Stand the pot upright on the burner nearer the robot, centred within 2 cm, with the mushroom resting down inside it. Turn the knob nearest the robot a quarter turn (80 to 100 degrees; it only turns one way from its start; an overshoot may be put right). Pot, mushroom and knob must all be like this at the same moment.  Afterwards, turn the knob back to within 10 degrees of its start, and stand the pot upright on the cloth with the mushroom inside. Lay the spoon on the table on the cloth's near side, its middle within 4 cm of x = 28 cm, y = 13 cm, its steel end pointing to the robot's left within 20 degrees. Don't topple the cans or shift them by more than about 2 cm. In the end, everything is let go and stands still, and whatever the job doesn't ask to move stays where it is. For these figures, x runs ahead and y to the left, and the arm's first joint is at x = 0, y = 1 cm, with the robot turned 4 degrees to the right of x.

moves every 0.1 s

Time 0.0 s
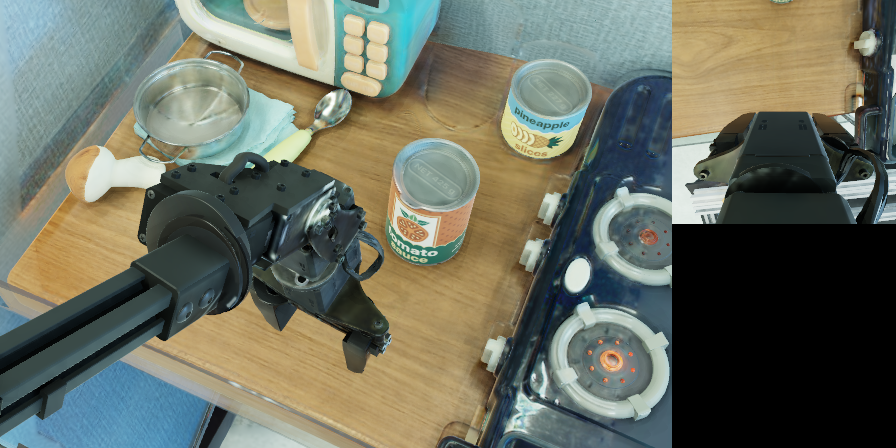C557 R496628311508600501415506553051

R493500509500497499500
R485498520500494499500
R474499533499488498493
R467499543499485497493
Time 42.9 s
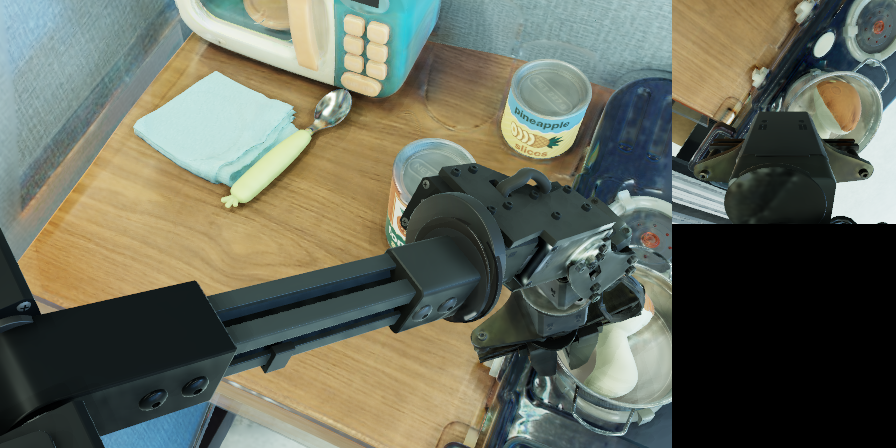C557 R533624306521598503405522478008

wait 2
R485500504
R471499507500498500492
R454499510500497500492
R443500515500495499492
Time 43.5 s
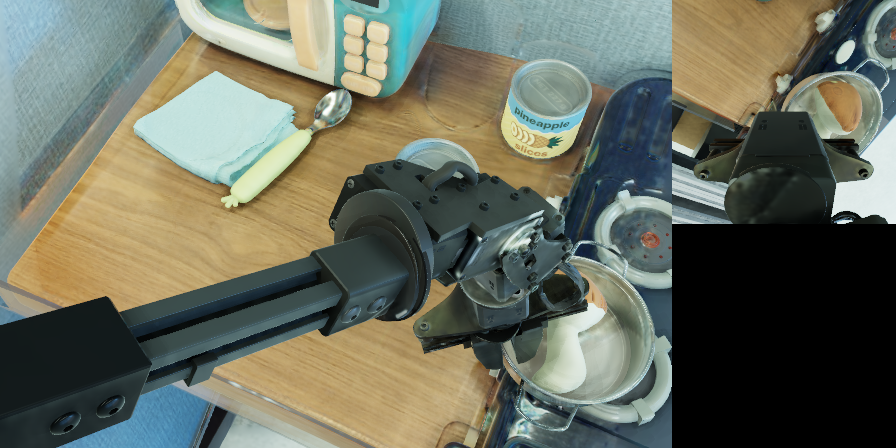C557 R522623307521598503404521482008

R439499519500494499492
R439499521500493499492
R440501527500492499492
R441503531499492500492
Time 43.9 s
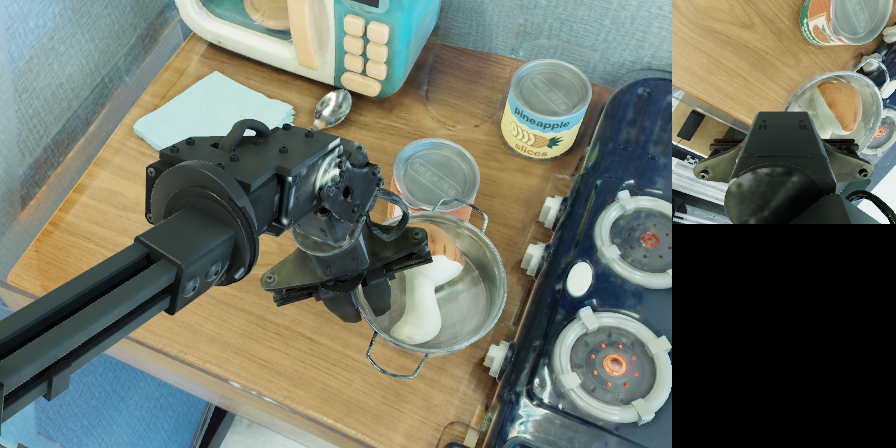C557 R500623316522597505405523481008

R445505538499491500492
R449508542498491500492
R455510547498492500492
R459510550498493499492
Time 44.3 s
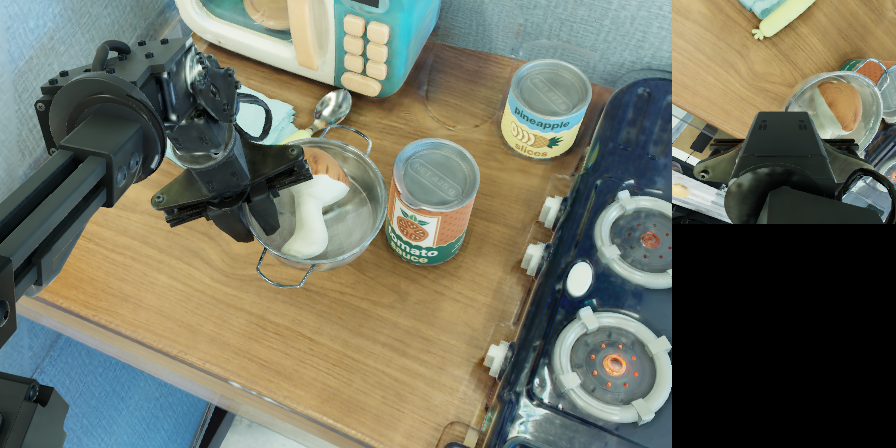C557 R484624330521597506405522476008

R462511551498494499492
R463513551498494499492
R464513551498494499492
R464514550497495499492
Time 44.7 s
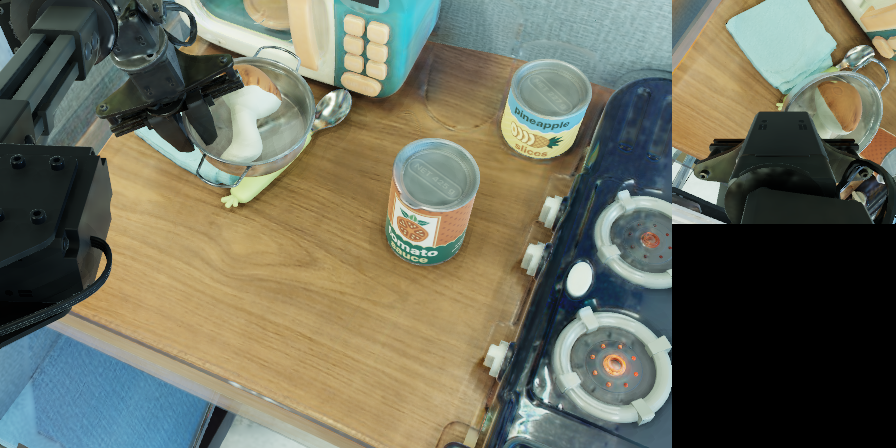C557 R470626354521597507407523471008

R466521547498496499492
R468528544498496499492
R478535526498496499492
R488540511498497499492
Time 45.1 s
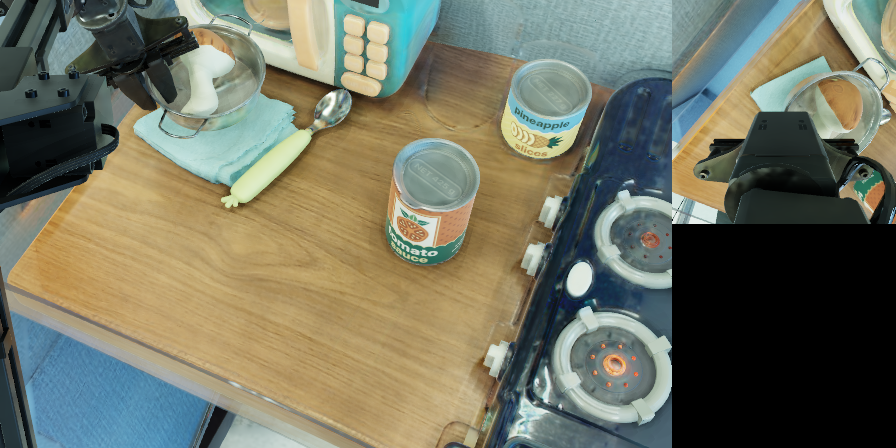C557 R461636368521598506408522467008

R495531502498498499492
R499521500
R500512500
R499507500
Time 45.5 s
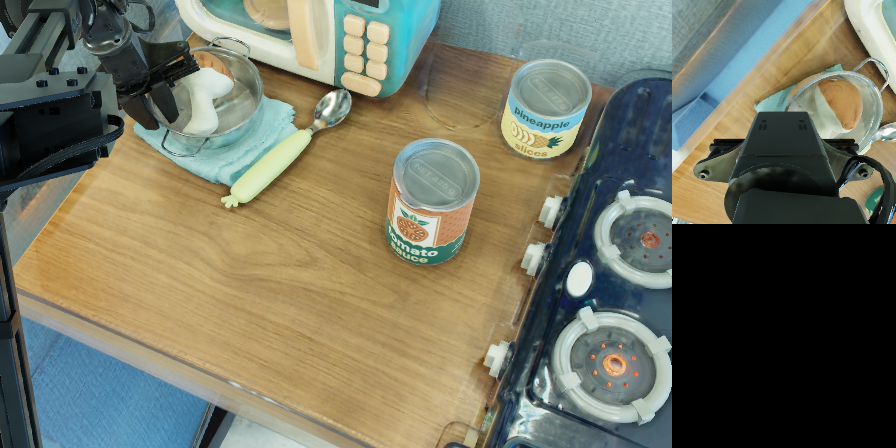C557 R460642369521598505408522466008

R499505499
R499504500
R499504499
R499504500
R499503499
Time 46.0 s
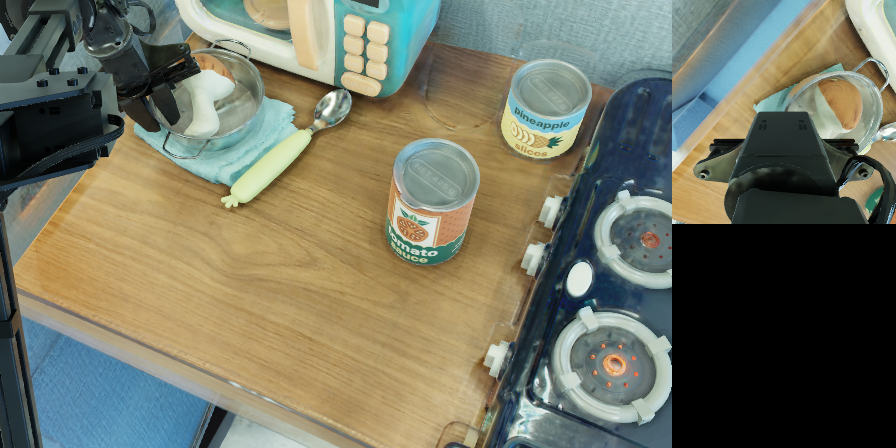C557 R460642369522597505409522466008

hold
hold
hold
hold
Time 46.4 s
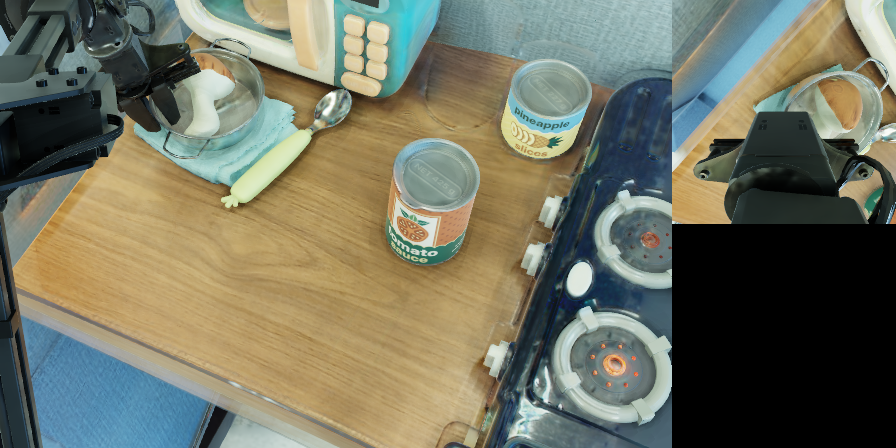C557 R460642369522597506409523466008

R499501500500500500514
R499501500500500500513
R500500500500500500510
hold
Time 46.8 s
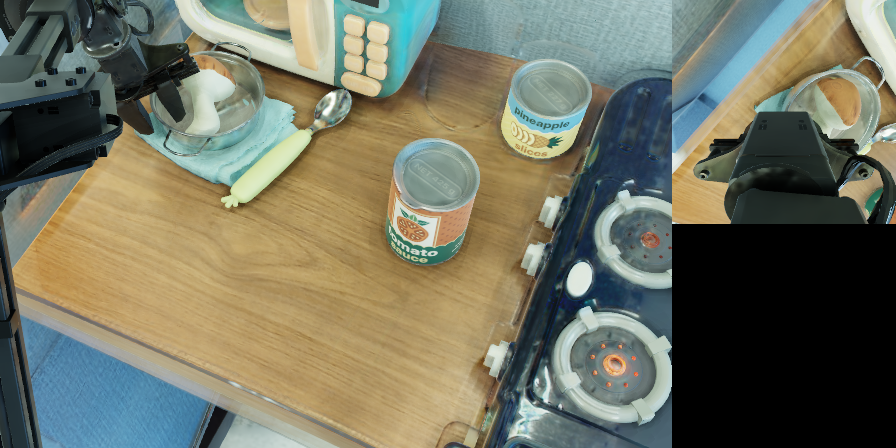C557 R460643369522597506409523466020

hold
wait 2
R497485498500502500500
R493469497500503501500
R500464494501516507500
